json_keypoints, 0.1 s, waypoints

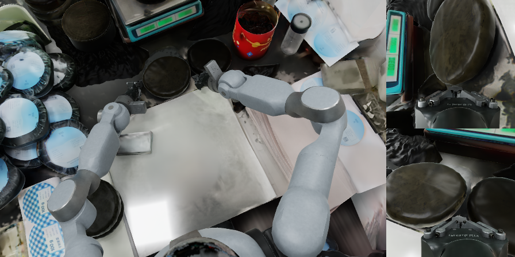R 677 -279 28, 63 21 -74, 32 -95 0, 0. L 750 -77 23, 64 -49 -59, -60 14 -78, 0. Camera 78 -15 1277, 30 -13 -95, -40 -92 0
{"right": {"points": [600.5, -304.5, 116.7, 673.5, -269.4, 27.6, 680.0, -288.3, 27.7]}, "left": {"points": [673.0, -17.9, 92.9, 744.3, -75.4, 14.7, 756.4, -78.2, 30.4]}}

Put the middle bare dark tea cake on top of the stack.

{"right": {"points": [601.1, -301.3, 115.8, 674.2, -266.0, 26.8, 680.7, -284.9, 26.9]}, "left": {"points": [673.0, -18.0, 92.6, 744.2, -75.1, 14.1, 756.4, -77.8, 29.7]}}
